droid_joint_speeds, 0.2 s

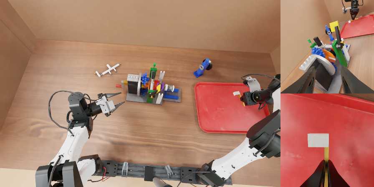R joints -35 123 101 -58 -14 -51, 391 -482 80, 26 10 -96, 27 -96 -3, 6. L joints 12 71 24 26 70 44, 296 155 199, 52 -85 -11, -80 -44 -40, 41. Camera 36 57 868, 40 1 -92, 7 -100 2

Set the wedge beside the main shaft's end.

[0.18, -0.41, -0.46, 0.06, -0.07, -0.25, 1.00, -0.21, -0.17, -0.12, 0.20, -0.23, 0.21, 0.57]
